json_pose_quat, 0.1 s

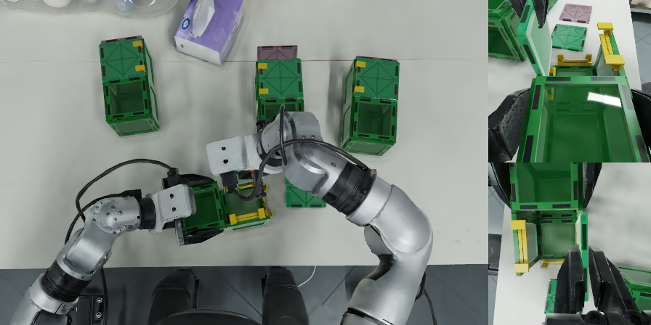R 287 -9 115, -13 40 -91, 97 24 -3, 6. L 235 37 76, 21 -85 -48, -97 -24 -1, 81. Camera 123 -20 860, 24 1 -97, 4 -100 0
{"right": {"position": [0.287, -0.009, 0.115], "rotation": [0.178, -0.602, -0.768, -0.123], "gripper": 0.006}, "left": {"position": [0.235, 0.037, 0.076], "rotation": [0.314, 0.676, -0.531, 0.404], "gripper": 0.081}}

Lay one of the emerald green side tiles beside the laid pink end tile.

{"right": {"position": [0.286, -0.005, 0.121], "rotation": [0.185, -0.599, -0.768, -0.129], "gripper": 0.000}, "left": {"position": [0.235, 0.042, 0.066], "rotation": [0.313, 0.693, -0.519, 0.390], "gripper": 0.066}}
